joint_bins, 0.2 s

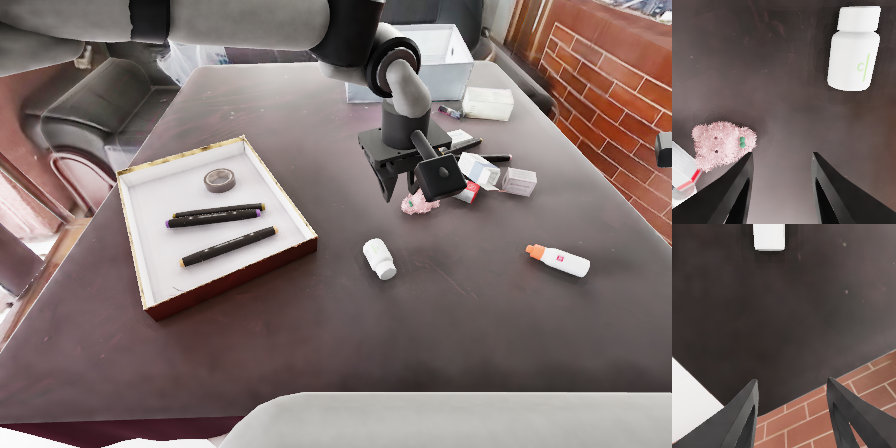R joints -80 106 -72 -129 17 42 -71, 324 -376 112, 3 4 -100, 87 -50 0, 43. L joints -93 32 -81 -100 0 -13 -70, 436 -32 89, 3 -8 -100, -31 95 -8, 37. Torso joints 400. Base. Camera 65 59 399, 70 0 -72, 0 -100 0

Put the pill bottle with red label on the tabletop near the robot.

128 128 128 128 128 128 128 124 155 105 153 166 111 110 119 107 128 128 128 128
